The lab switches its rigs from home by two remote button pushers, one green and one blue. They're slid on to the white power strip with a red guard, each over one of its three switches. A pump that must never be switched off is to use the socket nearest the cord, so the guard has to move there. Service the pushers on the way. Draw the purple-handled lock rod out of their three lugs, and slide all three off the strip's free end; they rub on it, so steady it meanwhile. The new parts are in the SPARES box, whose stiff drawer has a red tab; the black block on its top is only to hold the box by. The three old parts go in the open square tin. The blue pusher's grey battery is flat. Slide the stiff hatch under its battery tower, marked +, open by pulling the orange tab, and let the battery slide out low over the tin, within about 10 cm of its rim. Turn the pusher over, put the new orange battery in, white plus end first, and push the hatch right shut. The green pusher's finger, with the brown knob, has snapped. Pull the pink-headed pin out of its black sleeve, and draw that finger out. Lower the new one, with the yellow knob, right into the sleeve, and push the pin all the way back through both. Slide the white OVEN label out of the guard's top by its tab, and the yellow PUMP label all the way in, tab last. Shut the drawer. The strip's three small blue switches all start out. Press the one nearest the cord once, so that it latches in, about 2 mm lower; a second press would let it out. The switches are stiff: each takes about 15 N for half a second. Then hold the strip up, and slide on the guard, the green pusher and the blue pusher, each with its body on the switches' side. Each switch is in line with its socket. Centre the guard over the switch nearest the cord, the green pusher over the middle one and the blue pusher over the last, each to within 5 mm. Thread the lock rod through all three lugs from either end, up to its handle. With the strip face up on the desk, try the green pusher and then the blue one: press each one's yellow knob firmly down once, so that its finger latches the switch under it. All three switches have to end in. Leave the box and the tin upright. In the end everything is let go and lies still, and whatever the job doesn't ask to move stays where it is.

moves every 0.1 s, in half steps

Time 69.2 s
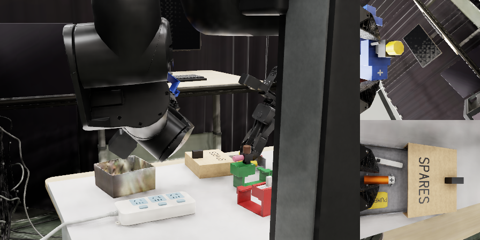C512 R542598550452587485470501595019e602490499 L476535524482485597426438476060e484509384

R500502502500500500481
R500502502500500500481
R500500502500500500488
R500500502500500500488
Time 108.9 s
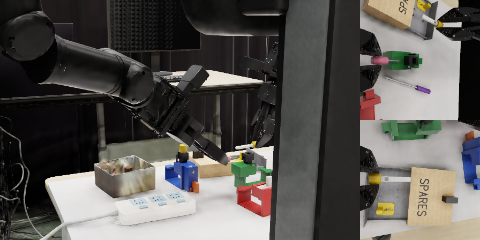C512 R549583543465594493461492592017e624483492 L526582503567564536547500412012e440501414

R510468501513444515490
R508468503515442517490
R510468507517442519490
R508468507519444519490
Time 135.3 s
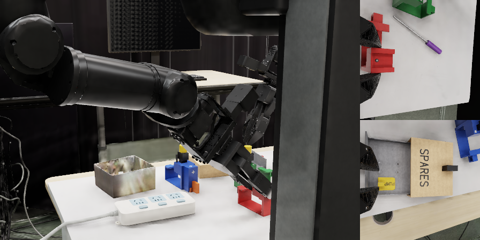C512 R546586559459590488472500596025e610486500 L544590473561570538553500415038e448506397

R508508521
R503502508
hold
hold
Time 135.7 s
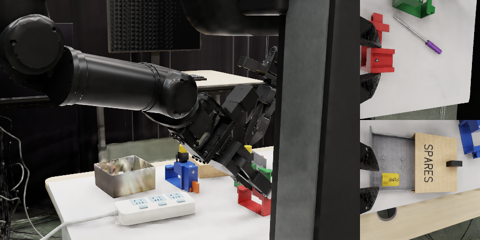C512 R547587561459591488472500596025e607486501 L544590473561570538553500415038e448506397

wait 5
R498504498
R496510498
R490520497
R486526499
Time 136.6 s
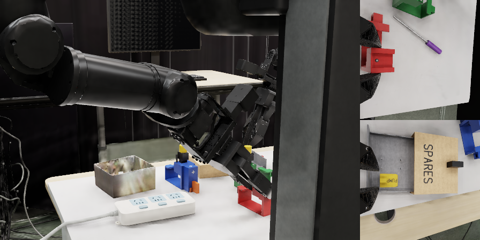C512 R546589560460591487471501596025e605486501 L544590473561570538553500415038e448506397

R484530499
R486532499
R490526499
R492520499
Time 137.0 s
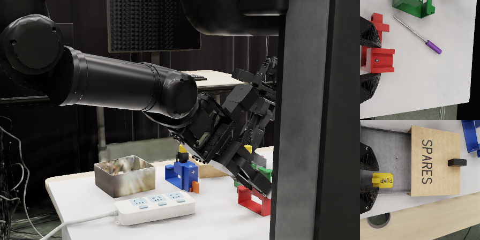C512 R543596559459590487471501596025e598488502 L544590473561570538553500415038e448506397

R496510502
R498504502
R500502504502500500475
R500500502502500500475
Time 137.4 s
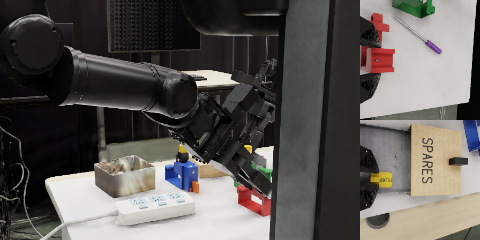C512 R542597559460591487471500596018e597489502 L544590473561570538553500415038e448506397

R500500500500500500484
R500500500500500500494
R502502500500500500494
R500500500500500500494
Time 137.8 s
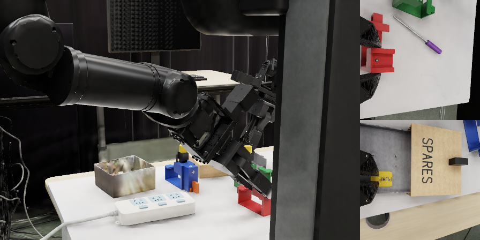C512 R542597559459591487471500596007e597489502 L544590473561570538553500415038e448506397

hold
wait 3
R500492500
R500486500
R502470496
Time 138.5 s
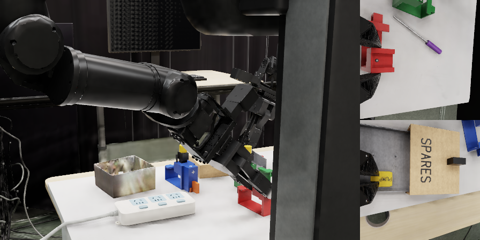C512 R542594559460591488471500596008e600488502 L544590473561570538553500415038e448506397

R503456490
R504442468500496502494
R506438444500494502494
R514438415500490500494
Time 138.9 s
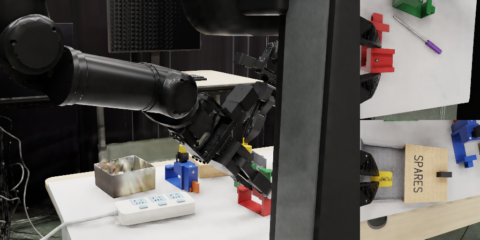C512 R544582552460591487469500595008e615484498 L544590473561570538553500415038e448506397

R516438395500488500494
R519440383500488500494
R519442379500488500494
R521454377500486502494
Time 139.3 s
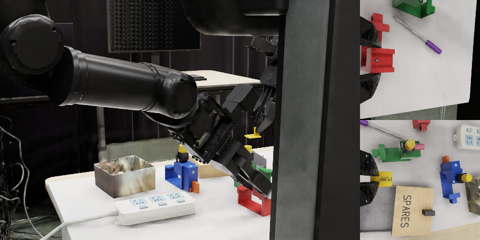C512 R548570530461591484462500592008e632474490 L544590473561570538553500415038e448506397

R522466375500486502494e563448463
R526494372498488500494e549460464
R522516369498488500494
R526538372498488498494
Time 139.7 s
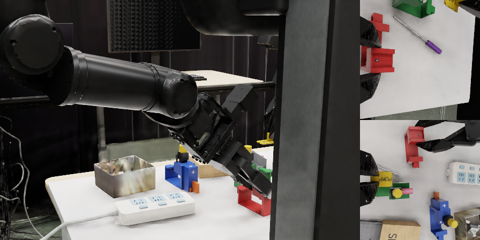C512 R552570505462591482454499589008e642466484 L544590473561570538553500415038e448506397

R526550374498488498494
R521554385496490500494
R516552397496490500494
R506542426498494500494
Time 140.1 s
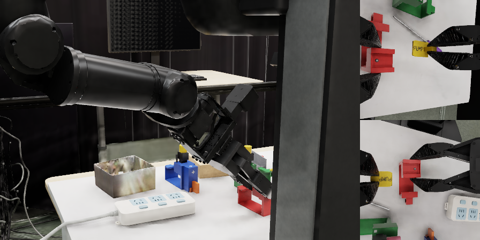C512 R555580484464591478447500585008e644467479 L544590473561570538553500415038e448506397

R498534448
R492524475
R493516487
R496508496
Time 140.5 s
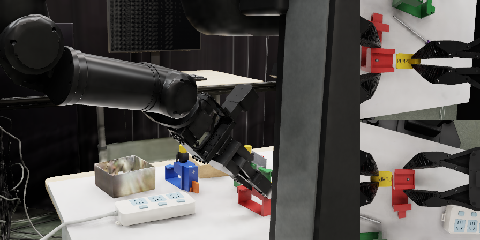C512 R554584479464591478447500585008e643471477 L544590473561570538553500415038e448506397

R498504500
hold
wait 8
R498500500
R496500498
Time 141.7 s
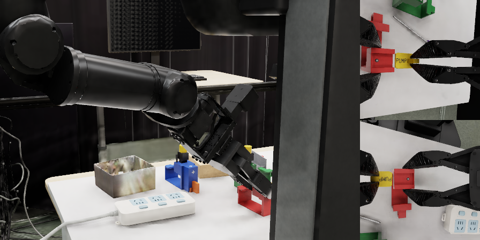C512 R554584479464591478447500585008e642472477 L544590473561570538553500415038e448506397

R494498496500498500494
R492498495
R488498495
R486498493
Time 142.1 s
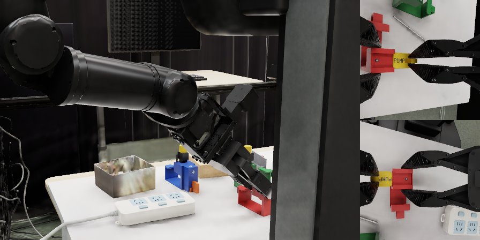C512 R553585479465591478447500584008e642473476 L544590472561570538553500415038e448506397

R487498491
R481498487
R477496484
R471494480
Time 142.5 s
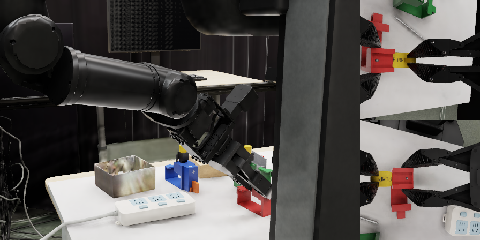C512 R552586479467592479447500585008e641475476 L544590472561570538553500415038e448506397

R464492475496498506494
R460488469495498508494
R456488467495498508494
R455486464495498508494 L504498500
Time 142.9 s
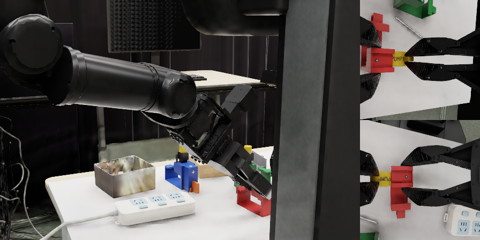C512 R551587479469593480448500585008e640477475 L543590472561570538553500415038e448505397

R453484462495498510494 L504498502
R457482463493498510494 L504498502
R461482465493496510494 L504498500
R472486472495496508493 L504498500
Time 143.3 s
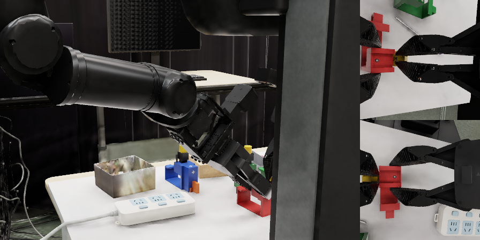C512 R547586476467592479447500585008e639479474 L543590472561570538553500415038e448505397

R483492481496498506493 L504498500
R485492483496498506494 L504498502
R487492483 L504498500
R489492483 L504498500
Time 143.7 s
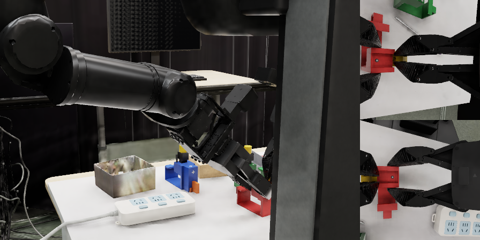C512 R546585476466591479447500585007e639479474 L543590472561570538553500415038e448505397

R489494485 L504498500
R489494485 L504498500
R489494485 L504498502
R489494485 L504498502
R489494485 L504498500
R491494487 L504498500
R491494487 L504498500
R491494487 L504498500
R491494487 L504498500
R491494487 L504498500
R493496489 L504498502
R493496489 L504498500
R493496489 L504498500
R495496492 L504498500
R495496492 L504498500
R495496492 L504498502
R495496492 L504498502
R495496492 L504498500
R495496492 L504498500
R495496492 L504498500
R494498494 L504498502
R496498494 L504498500
R496498494 L504498500
R496498496 L504498500
R496498496 L504498500
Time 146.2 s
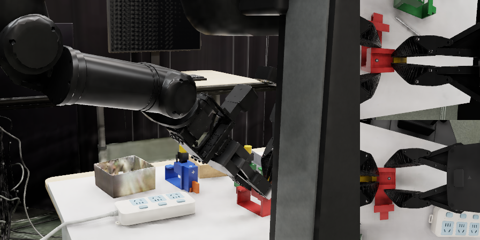C512 R545585474465591477446500584008e639479474 L543590472561570538553500415038e448505397

R496498496 L504498502
R496498496 L504498502
R498498496 L504498500
R498498496 L504498500
R496498496 L504498500
R498500498 L504498500
L504498500
L504498502
L504498502
L504498500
R502498500 L504498500
R506498502 L504498500
R515496509 L504498500
R523496516500500502494 L504498500
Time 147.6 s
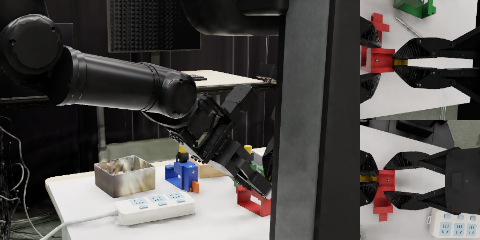C512 R546583474463590475446501584008e640477475 L543590472561570538553500415038e448505397

R528494522493502512494 L504496500
R532494527489502519494 L502496500
R532494527484502527494 L502492500504500494490
R528494524481502533494 L500492500507500490490
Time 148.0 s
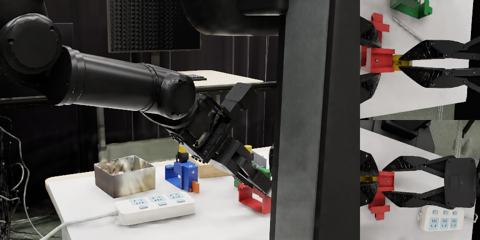C512 R548579475446577465445500584008e643471477 L544589473563567540553500415038e447505396

R526494522477504534494 L498496498509500487490
R525496520475504536494 L496498498511498483490
R519498519477502534494 L492502497511498481490
R517502519479504533494 L492504497511500483490
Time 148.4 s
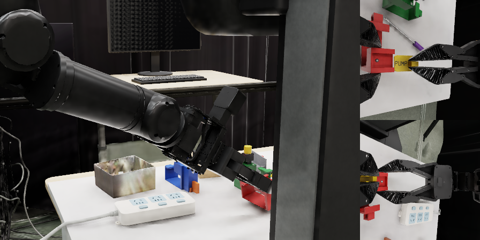C512 R550574475427549453445499584008e638480474 L545587473571554546554501416038e446504393

R509508515486504523494 L492508495509500489490
R505516510491504511494 L492510495505500492490
R501514508496502504494 L496506498
R500518504 L496504500
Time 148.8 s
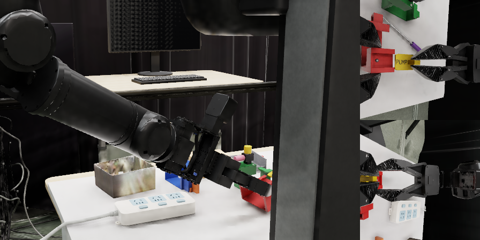C512 R549575475421537451447499585008e631489472 L544588473574549547553501416038e447505393

R504514504
R506512506
R509510509
R510510507
R510510507
R510510507
R510510507
R510510507
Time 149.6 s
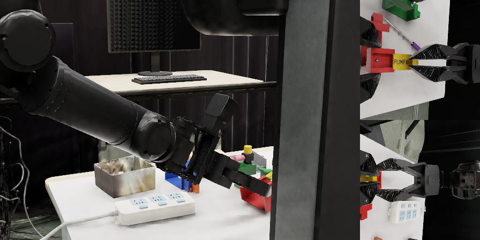C512 R548575475421537451447499585008e630489472 L544588473573549547554501416038e447505393

R510508507
R508508507
R508506505
R508506505
R506506502
R506506502
R506506502
R506504502
R506504502
R504504502
R504504502
R504504502
R504504502
R504504502
R504504502
R504504502
R504504500
R504504500
R504504500
R504504500
R504504500
R504504500
R504504500
R504504500
R504504500
R504504500
R504502500
R504502500
R502504500
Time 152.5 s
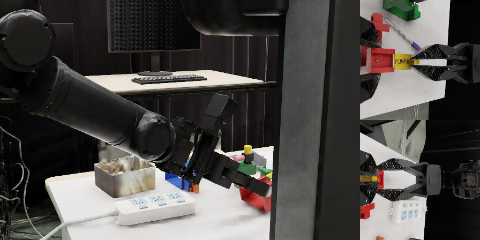C512 R549576476422538451447499585007e630489472 L544588473573549547554501416038e447504393

R504502502
R504502502502500498494
R506502504504500496494
R508502507504500494494
R508502505
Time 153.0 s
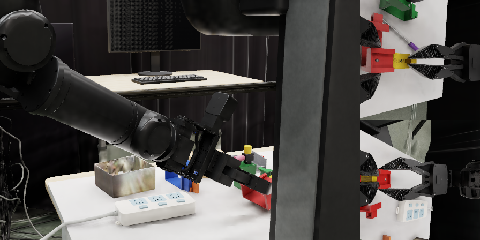C512 R551577477423543452447499585007e632487473 L545586473574548547553501416038e447504393

R496494498502500500494 L494510498
R494498496 L494510496
R494498496 L496508498
R494496496 L496506498
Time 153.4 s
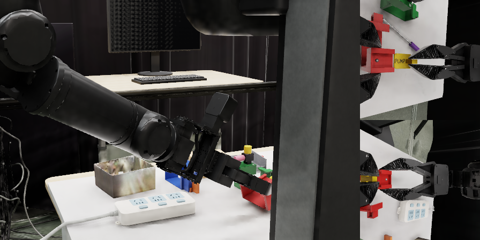C512 R551578477424544453447499585008e632487473 L544587473574548547554501416038e447505393

R494496498 L496506498
R494494498 L496506498
R494494498 L496506498
R494494498 L496506498
R494494498 L496504498
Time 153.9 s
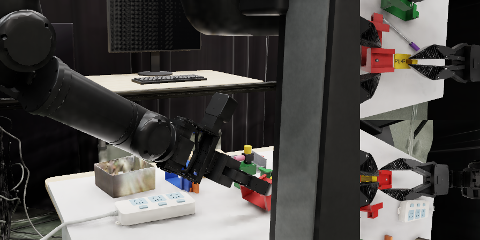C512 R551578477424544453447499585008e632487473 L544587473574548547554501416038e447505393

R494494498 L498504498
R494494498
R494494498
R494496498
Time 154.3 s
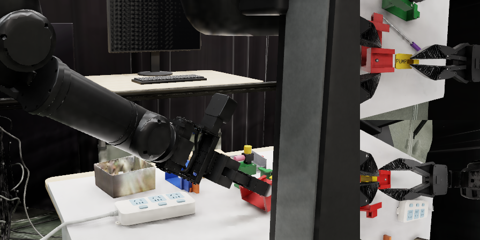C512 R551577477423543453447498585008e632487473 L544588473574549547554501416038e447504393

R496498498
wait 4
R498498500
hold
R496496498
R496496498
R498496498
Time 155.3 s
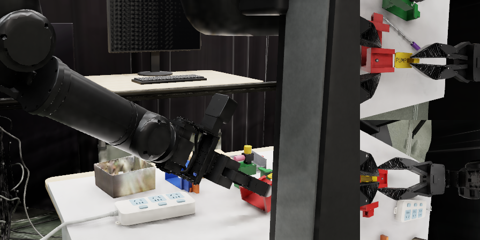C512 R550576477423543452447498585008e632487473 L544588473574549547554501416038e447505393

R498498500500500498494
hold
R500498500
hold
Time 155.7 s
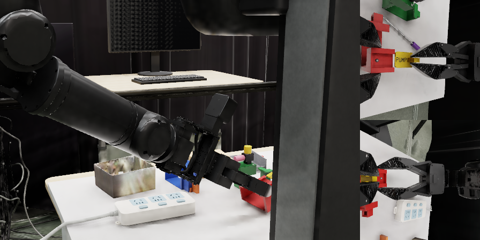C512 R550576477423543452447498585008e633486473 L544588473574549547554501416038e447505393

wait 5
R500502498
hold
hold
R500502498
R498504498
R496504498
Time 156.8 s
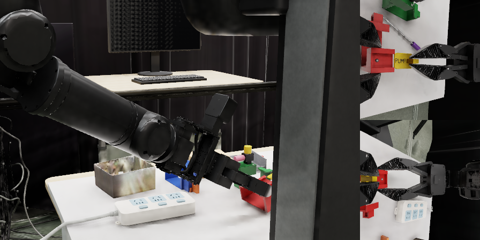C512 R550577476424543452447499585008e633486473 L544588473574549547554501416038e447505393

R496502498
R496502498
R496502498
R496500498
